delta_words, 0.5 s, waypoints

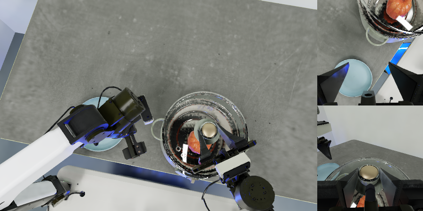R 127 571 72, -39 26 88, 92 -1 40, 45. L -74 632 85, 22 97 9, 36 1 -93, 88. Camera 813, 0 97 23, 100 0 0

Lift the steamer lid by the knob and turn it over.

R right 75 up 45 away 4 cw 13 tipright 29 close 45 L right 0 tipaway 0
